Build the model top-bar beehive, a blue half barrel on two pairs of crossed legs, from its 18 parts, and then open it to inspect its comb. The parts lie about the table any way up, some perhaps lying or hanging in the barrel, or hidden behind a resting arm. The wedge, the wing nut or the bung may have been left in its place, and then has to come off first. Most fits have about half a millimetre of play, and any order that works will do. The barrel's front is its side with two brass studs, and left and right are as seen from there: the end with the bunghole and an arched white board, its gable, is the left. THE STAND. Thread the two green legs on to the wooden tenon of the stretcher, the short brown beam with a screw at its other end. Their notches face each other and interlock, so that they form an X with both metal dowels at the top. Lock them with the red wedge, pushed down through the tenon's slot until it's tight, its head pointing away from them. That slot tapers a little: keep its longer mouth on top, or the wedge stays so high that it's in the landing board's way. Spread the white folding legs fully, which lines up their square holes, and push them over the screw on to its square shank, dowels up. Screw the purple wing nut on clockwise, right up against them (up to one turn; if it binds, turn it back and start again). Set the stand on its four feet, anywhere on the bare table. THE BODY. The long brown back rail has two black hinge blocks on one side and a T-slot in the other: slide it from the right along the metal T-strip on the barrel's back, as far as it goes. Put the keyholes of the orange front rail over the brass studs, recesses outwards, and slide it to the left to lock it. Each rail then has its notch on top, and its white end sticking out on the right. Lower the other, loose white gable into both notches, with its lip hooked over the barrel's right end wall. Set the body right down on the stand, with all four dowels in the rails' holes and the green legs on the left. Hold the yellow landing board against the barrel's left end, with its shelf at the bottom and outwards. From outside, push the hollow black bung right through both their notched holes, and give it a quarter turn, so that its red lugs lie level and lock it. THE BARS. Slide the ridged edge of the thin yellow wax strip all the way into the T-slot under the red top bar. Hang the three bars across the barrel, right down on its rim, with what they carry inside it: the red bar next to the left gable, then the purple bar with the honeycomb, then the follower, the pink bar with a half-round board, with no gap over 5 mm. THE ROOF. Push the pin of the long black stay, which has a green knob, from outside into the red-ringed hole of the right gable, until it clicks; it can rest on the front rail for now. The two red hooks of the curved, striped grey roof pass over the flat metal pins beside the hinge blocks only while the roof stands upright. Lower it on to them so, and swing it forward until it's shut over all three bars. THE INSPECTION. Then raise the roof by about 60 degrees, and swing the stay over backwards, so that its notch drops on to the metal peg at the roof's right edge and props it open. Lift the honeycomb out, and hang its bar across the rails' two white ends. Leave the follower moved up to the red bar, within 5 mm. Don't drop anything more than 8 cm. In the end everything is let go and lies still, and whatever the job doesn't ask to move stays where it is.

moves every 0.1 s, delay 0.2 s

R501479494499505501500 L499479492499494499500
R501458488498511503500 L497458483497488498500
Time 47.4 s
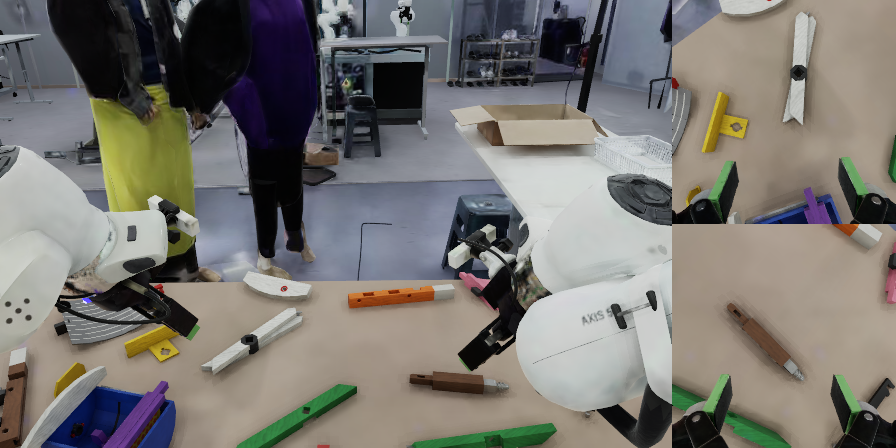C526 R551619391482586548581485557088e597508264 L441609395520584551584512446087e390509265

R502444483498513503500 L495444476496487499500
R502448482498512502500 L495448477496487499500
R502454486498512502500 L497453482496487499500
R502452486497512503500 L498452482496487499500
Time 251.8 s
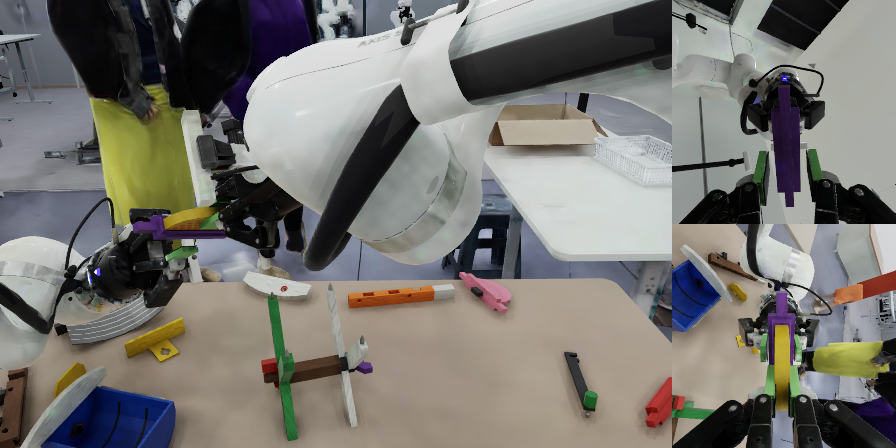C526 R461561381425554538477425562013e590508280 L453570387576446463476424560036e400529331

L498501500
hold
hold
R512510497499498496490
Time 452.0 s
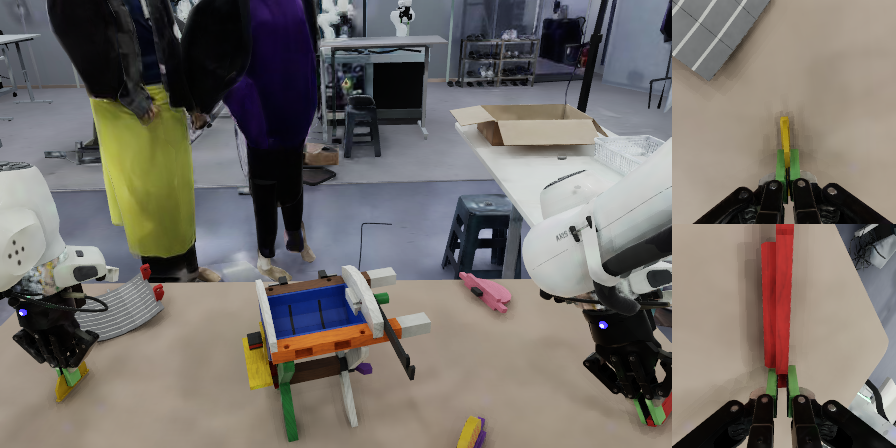C526 R608638376533586461556449435011e591514300 L396636399500600501598500479004e394511298

R458464491508493514490 L544461506497501488497
R459468492508493513490 L543464507497501489497
R465474495507494511490 L537471505497501491497
R470480495506495509490 L531477505498501492497
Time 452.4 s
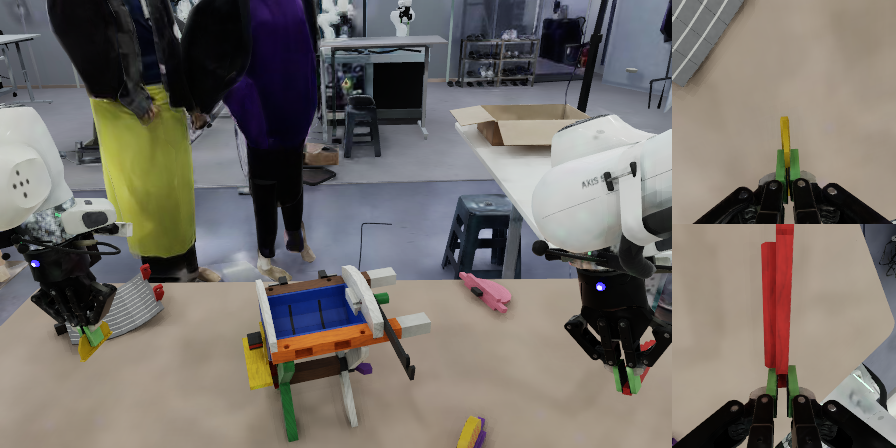C526 R592621375518595475571470437011e598509284 L412617401516599497596484479004e394509293

R472483495505495509490 L529482505499500493497
R481488496503497506490 L519488504499500495497
R481486495503497506490 L520488503499500496497
R476486496504496507490 L525486504498500494497
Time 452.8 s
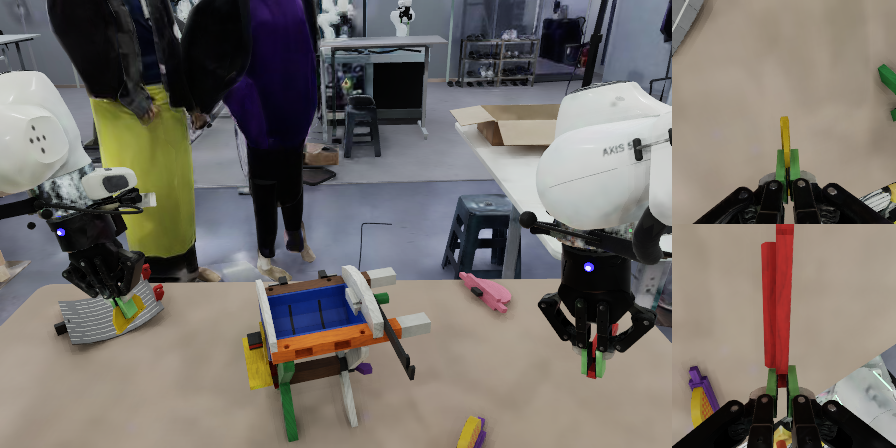C526 R580614373508598484578484440011e603508275 L424609403525597495594475478004e395510294

R469481495506496509490 L534482506498500493497
R481487494504497506490 L521488504499500495497
R482489496504497506490 L520490504499500495497
R475487497504496507490 L526488504498500494497
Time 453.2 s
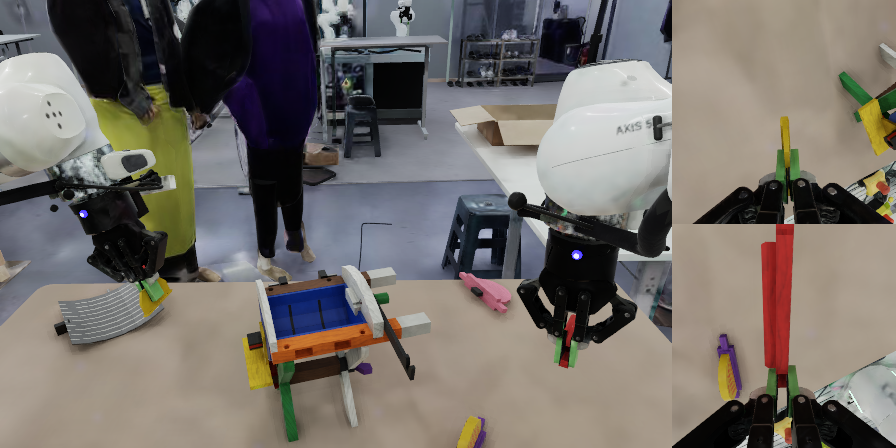C526 R570608372498600490582496444011e606508270 L434603404532594493592467478004e397510296

R467482495505495509490 L535484506498501493497
R480488494503497506490 L522490505499500496497
R482490496504497506490 L520492504499500496497
R475487496505496508490 L526489504499500494497
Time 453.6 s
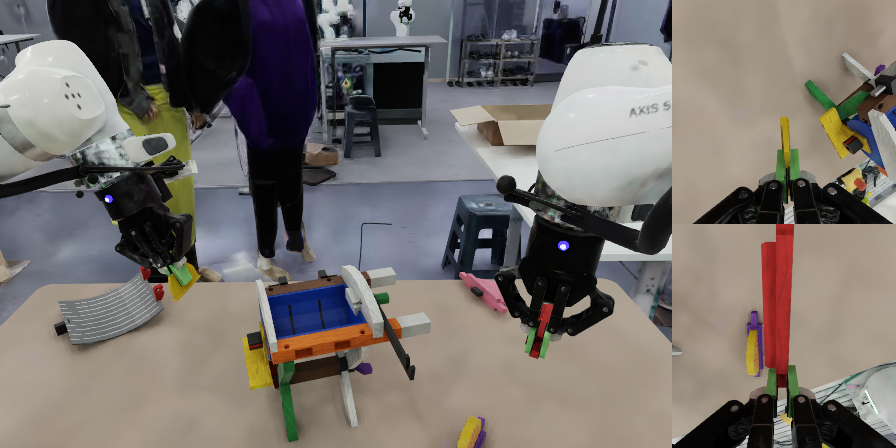C526 R559604372489599496585508448011e609509266 L445598406540591490589459478004e398511299

R467482494506495509490 L536486506498501492497
R481489494503497506490 L523492505498500495497
R481490496503497506490 L521492504498500496497
R475488496504496508490 L528489504499500494497
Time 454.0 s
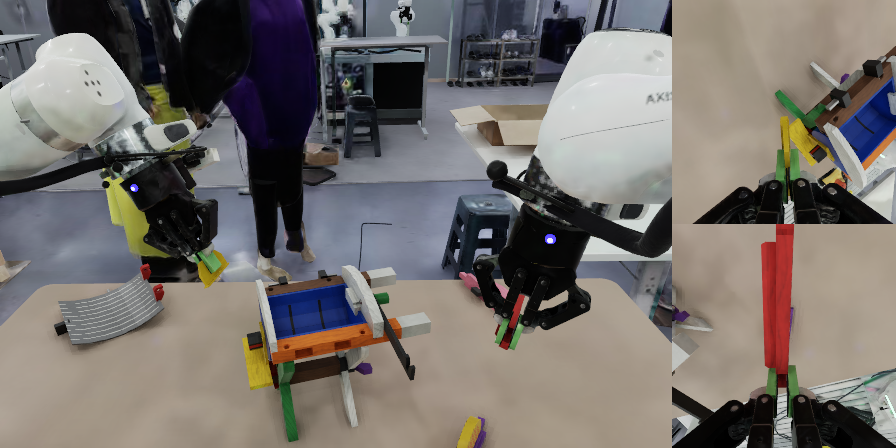C526 R549599370479598502587520454011e612509262 L456594408547588488585452479004e400512302

R467483494506495509490 L537487505498500493497
R480489494504497506490 L523493505499500495497
R482490496503497506490 L521494504499500495497
R476487496504495508490 L527491503499500494497
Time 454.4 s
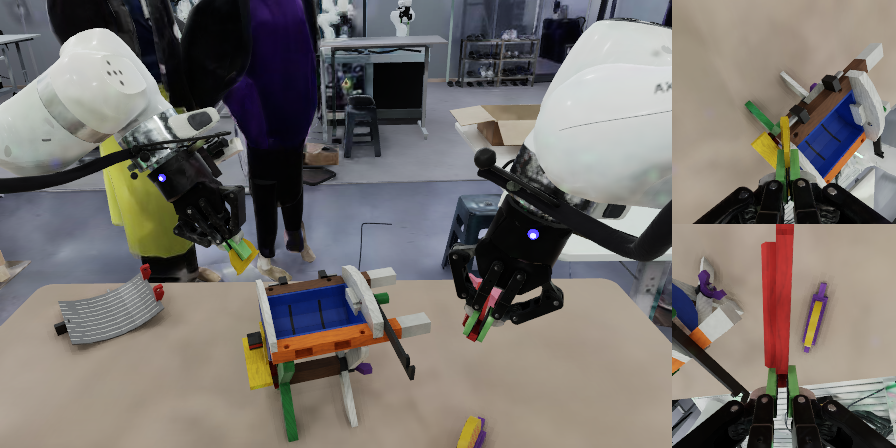C526 R538595369469595507586531461011e614510261 L468590410553583486581445479004e402514306

R468483494505495509490 L537490504498500493497
R480489495503497506490 L524494505498500495497
R482489496504497506490 L522494505499500495497
R476486496505495508490 L527492503499500494497
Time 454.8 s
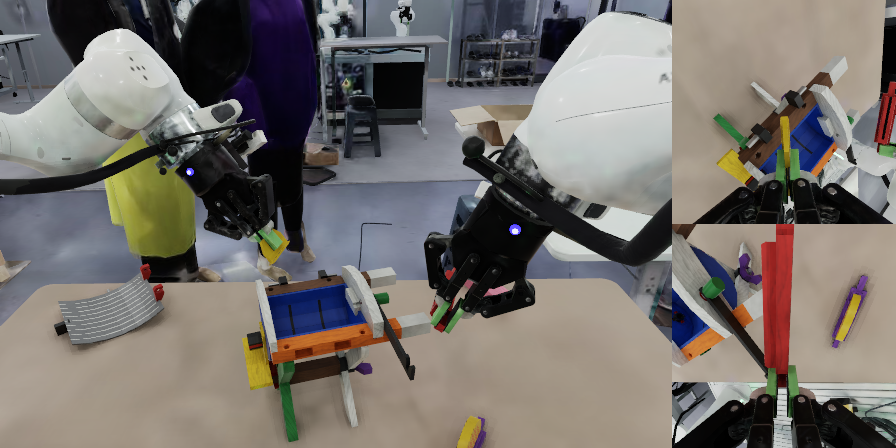C526 R528590368459591510585542467011e615510261 L480587411560578484576438480004e404516310

R469483493505495510490 L538491503498500493497
R481489495503497506490 L524496504499500495497
R495494498501498502490 L522496504499500495497
R501497498 L528494503499500494497
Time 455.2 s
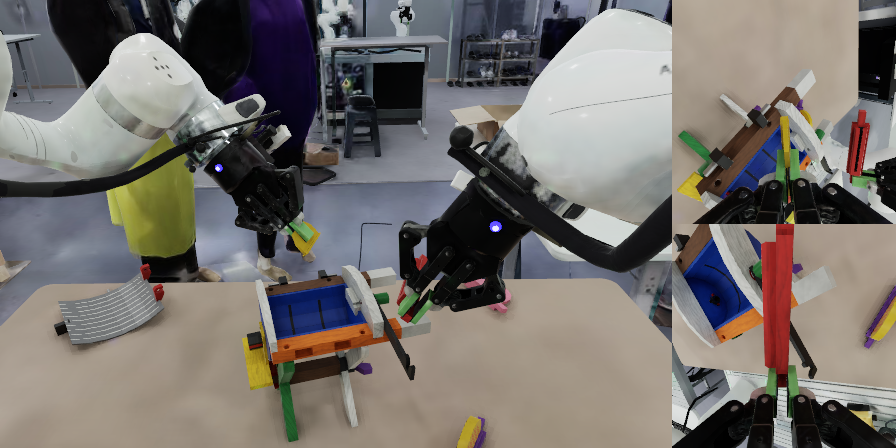C526 R518586368449585513581553475011e617511261 L491585412566573482570432481004e407518314

R501497498 L538494503498500493497
R500497498 L525497504499500495497
R500497498 L522497502499500495497
R500497498 L528496500499500494497
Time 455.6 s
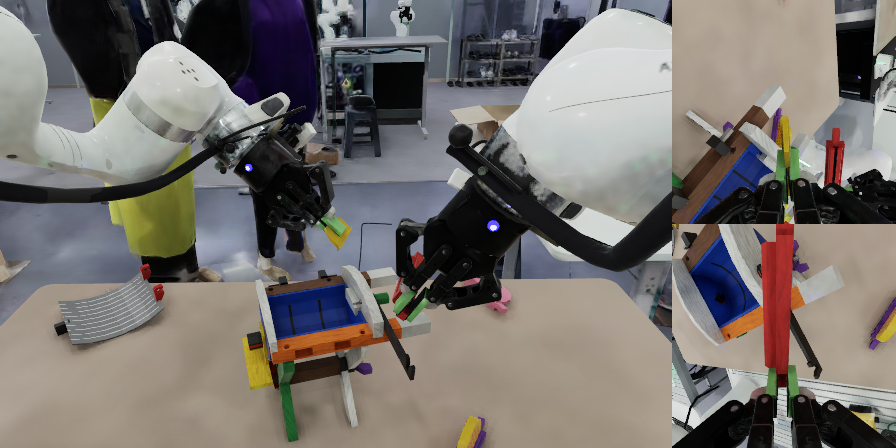C526 R518586368449585513581553475011e617511261 L502583412571568481565426482004e409521317

R500497498 L539497500498500492497
R500498498 L526499502499500495497
L520499499499500495497
L522498495499500495497
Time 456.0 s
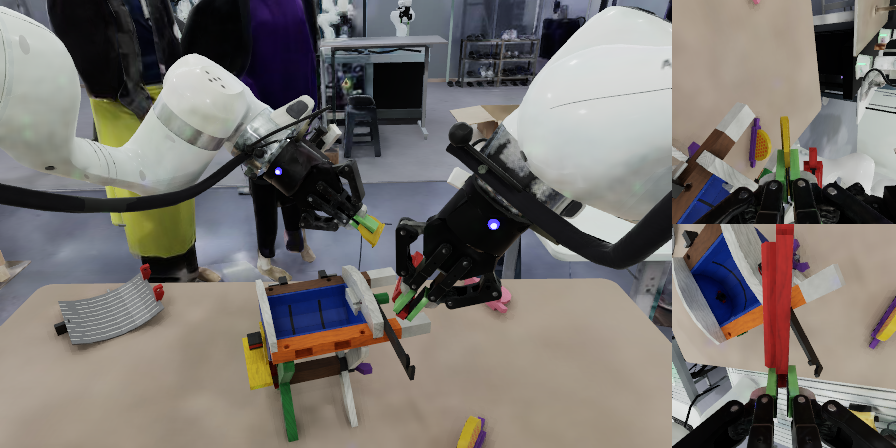C526 R518585367449585513581553476011e617511261 L515583412577560478558420483004e412524321

L527501493499500494497
L521502497499499496497
L513499498499499497497
L505499495
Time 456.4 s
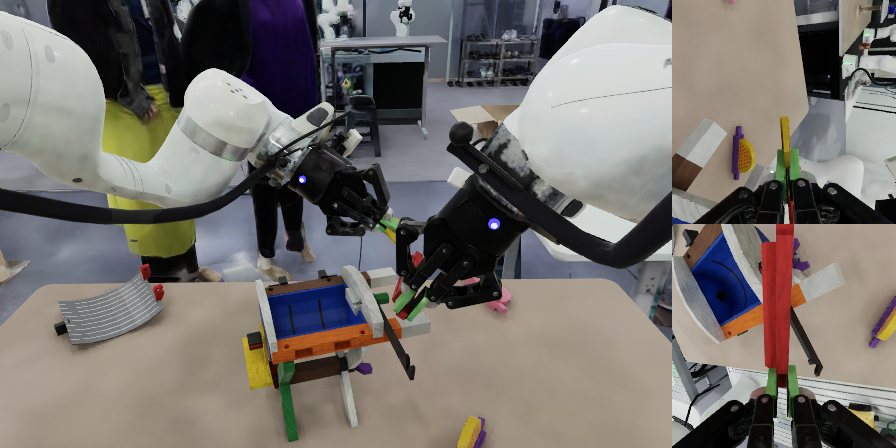C526 R518585367449585513582553476011e617511261 L524583410581555477552416484004e414525322

L500500492
L497500492
L497498492
L498499493
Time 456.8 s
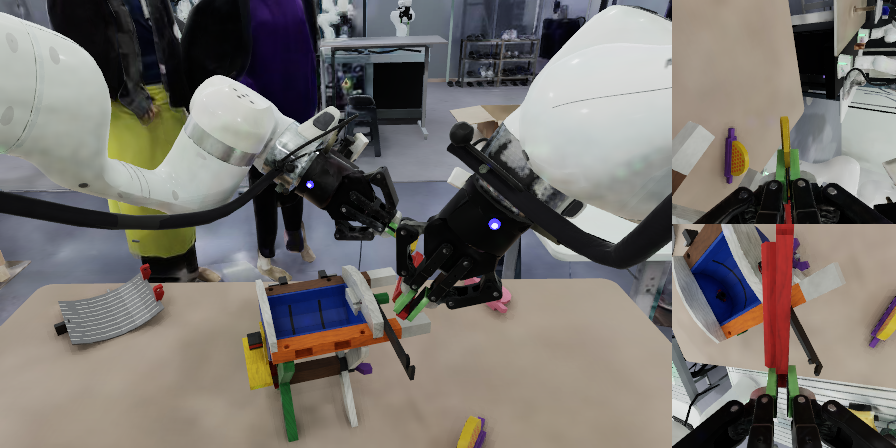C526 R518585367449585513582553476011e617511261 L525583407581554477552416485004e415525321

L498500493
L497499493
L498499495
L499499498
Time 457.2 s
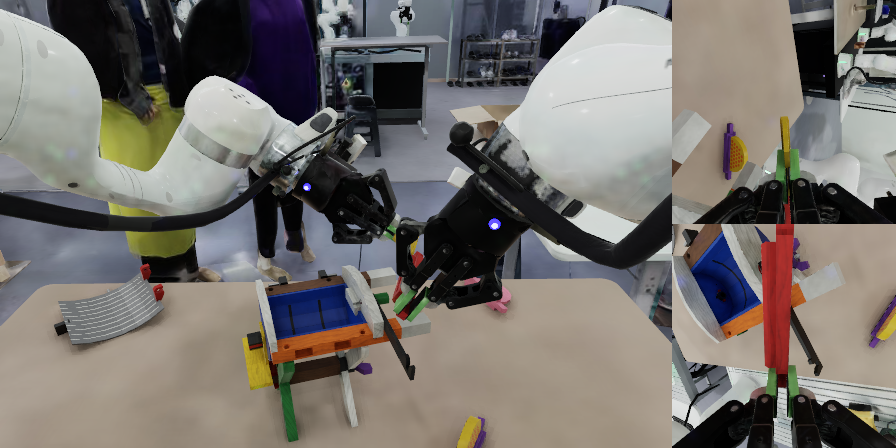C526 R518585367449585513582553476011e617511261 L525583404581554477552416485004e414523319

hold
hold
hold
hold
hold
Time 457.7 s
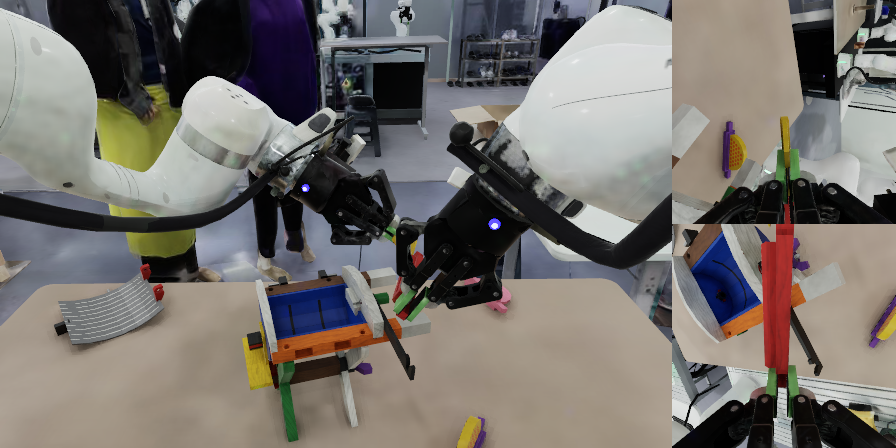C526 R518585367449585513582553476011e617511261 L524583404581554477551416485004e413522318

hold
L499500496500500499497
L499499492501501498497
L499500494
L499499496
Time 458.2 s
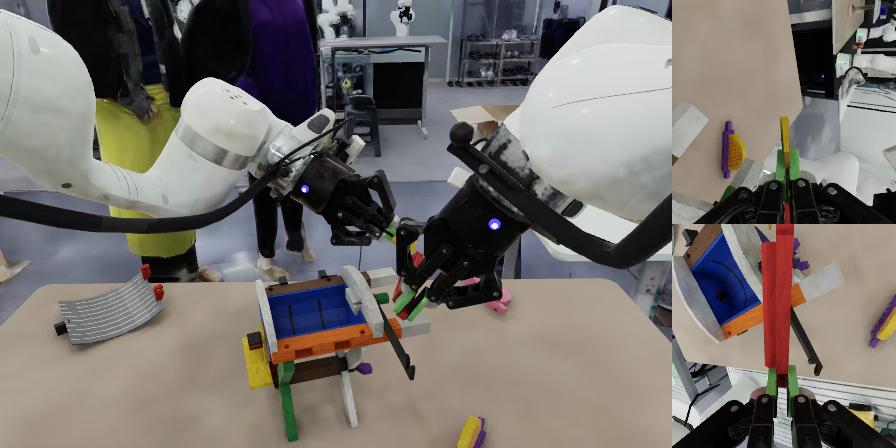C526 R518585367449585513582553476011e617511261 L524583402582552477550415484004e413522318

L498500496
L498500494
L498500494
L498500494
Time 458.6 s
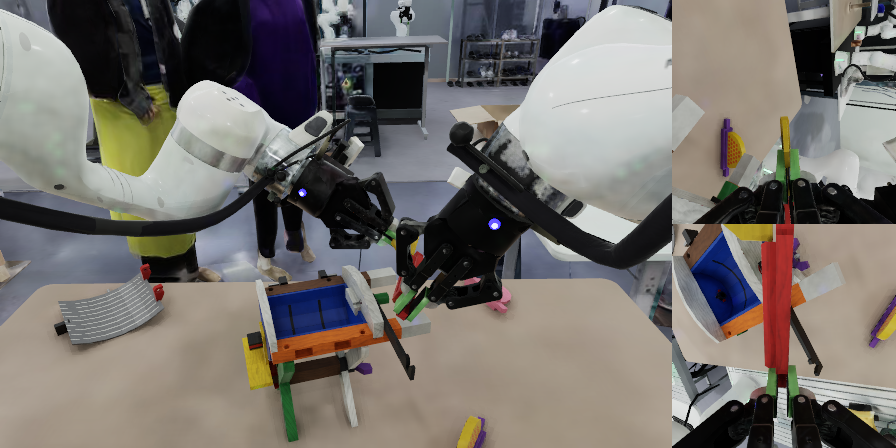C526 R518585367449585512582553476011e617511261 L524582400582552477550415484004e412520316

L498500495
L499500497
hold
hold
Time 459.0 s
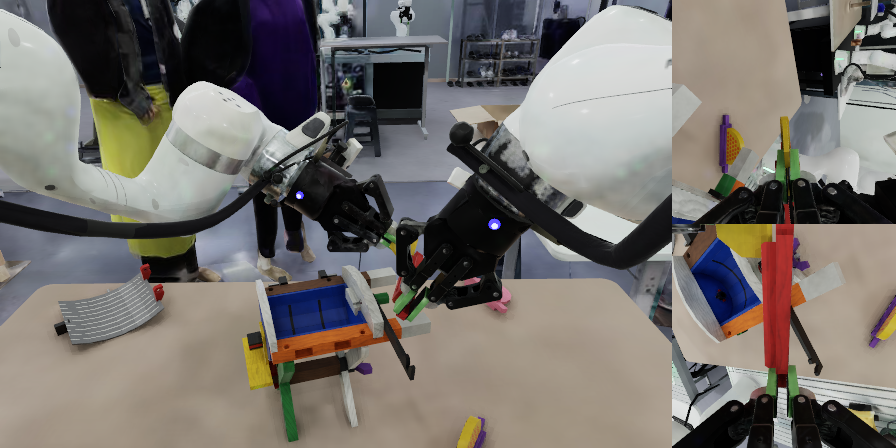C526 R518585367449585513582553476011e617511261 L523582398582552477550415484004e412519314

hold
L498500494
L496500487
L494500482
L495500483
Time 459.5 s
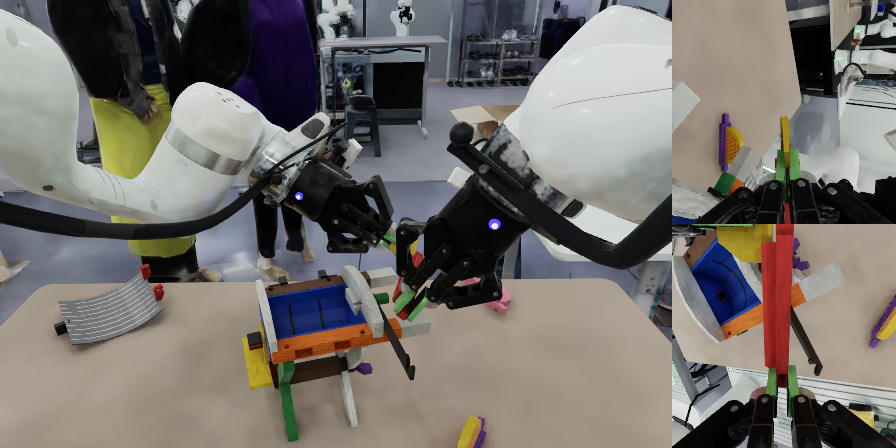C526 R518585367449585513582553476011e617511261 L523582396582552477550415484004e411518312

L495500484
L495500482
R501499502 L495500480499501501497
R501500502 L495500483
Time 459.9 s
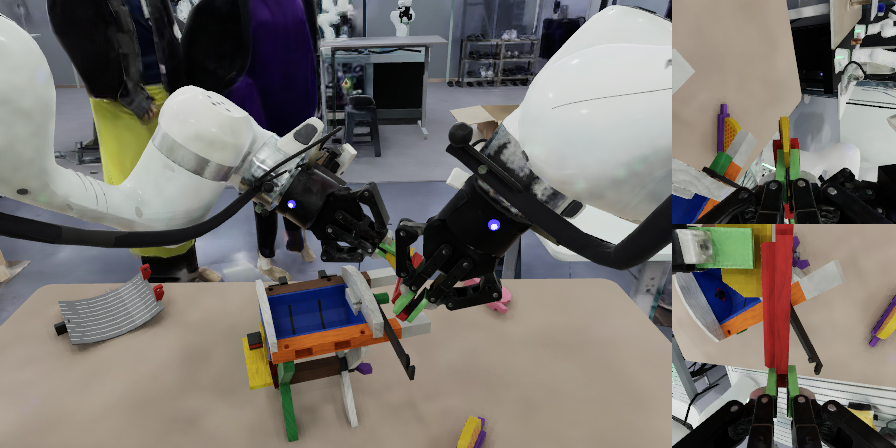C526 R518585367449585512582553476011e617511261 L521582390582552478550415484004e409515307

L496500491
L497500492
L497500492
L497500492
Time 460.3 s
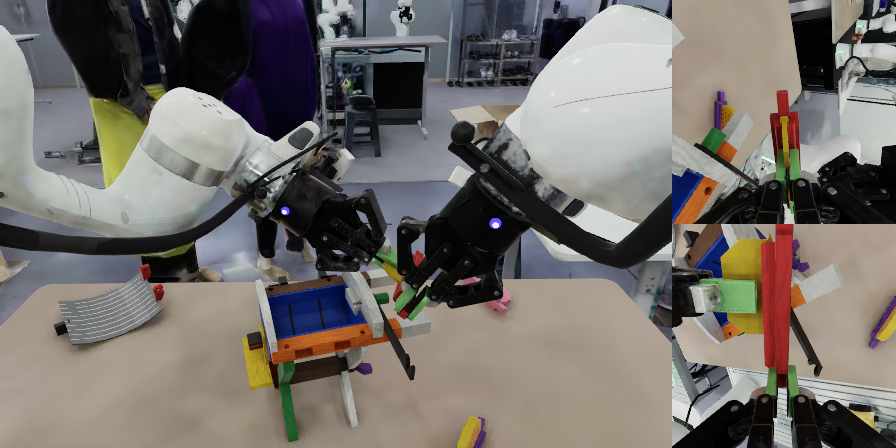C526 R519585367449585513581553476011e617511261 L519582385582553477550415484004e408514303

L497500493
L498500495
L499500496
L499500496
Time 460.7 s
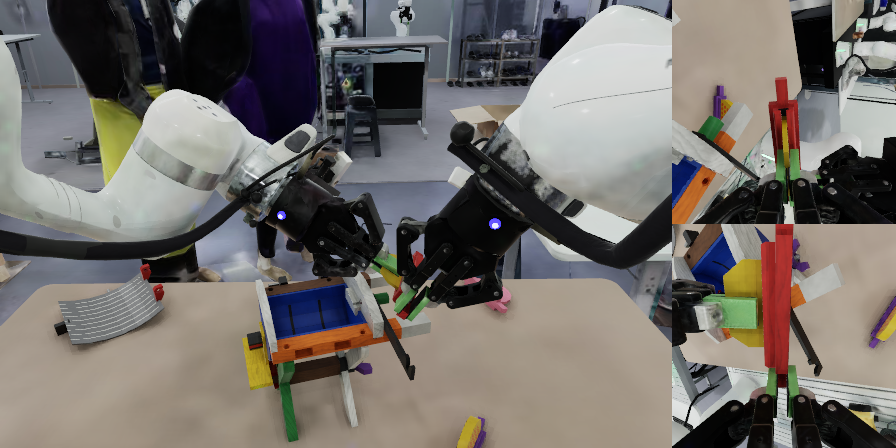C526 R518585367449585513582553476011e617511261 L519582382582553477550415484004e407513301

L499500497
L499499498
hold
hold
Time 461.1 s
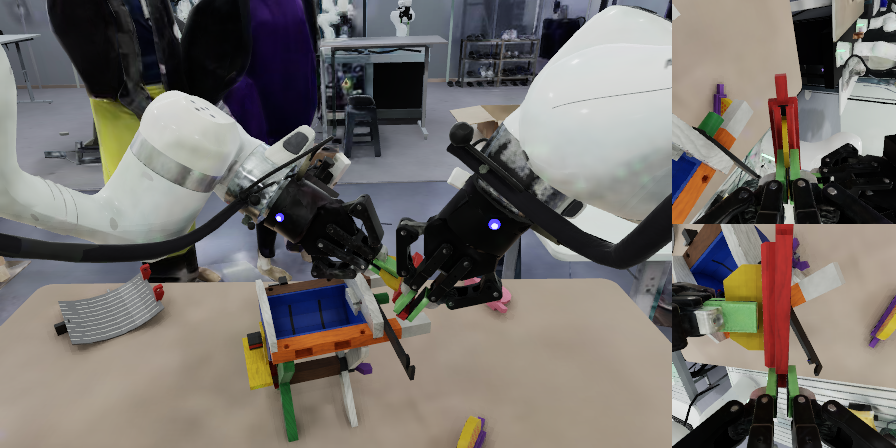C526 R518585367449585512582553476011e617511261 L518583382582553477550415484004e407512300

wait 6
L500500499500500500514
L500500499500500500510
L500500499500500500508
R498500497 L500500504
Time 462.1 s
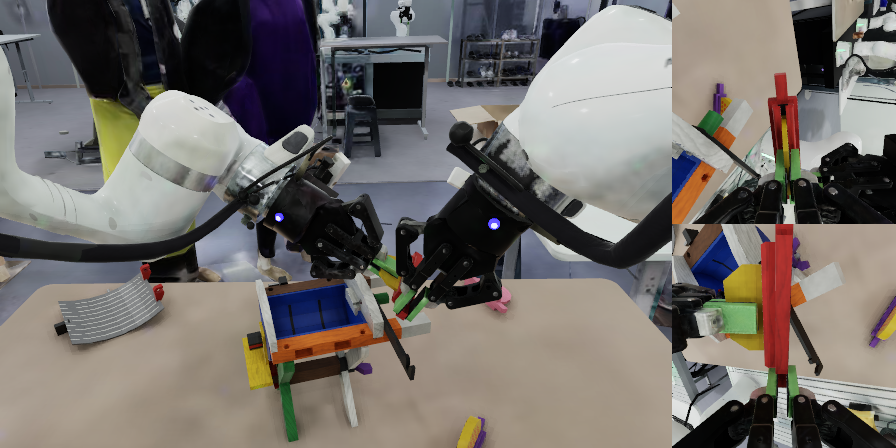C526 R519585368449585513581553475011e617511261 L518582380582553476550415484014e407512300

R499500498 L501501504
R500500499 L501501504
L501501504
L501501504
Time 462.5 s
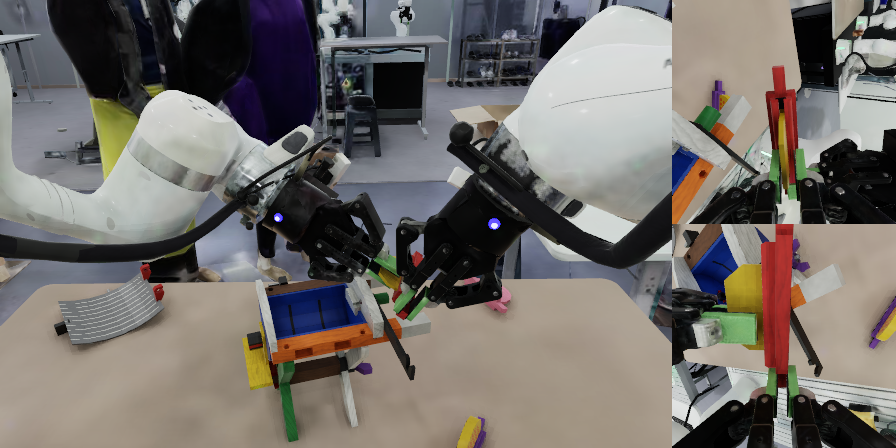C526 R518585367449585513581553476011e617511261 L518582380582553476550415484013e407512299

L501501504
L501501503
L501500502
L501500502
L495497503
L490494504
